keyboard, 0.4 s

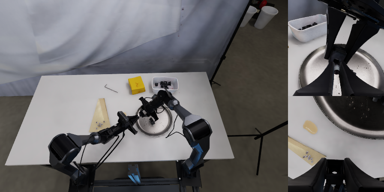R -12 879 424, -53 85 -4, 59 33 -74, 24. L -49 873 395, 73 28 62, 65 -3 -76, 7. Camera 1026, 0 85 53, 100 0 0

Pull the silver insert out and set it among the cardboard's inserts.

R> d1 f1 w2 x24 L> a37 f2 s12 k3 q3 j4 x7
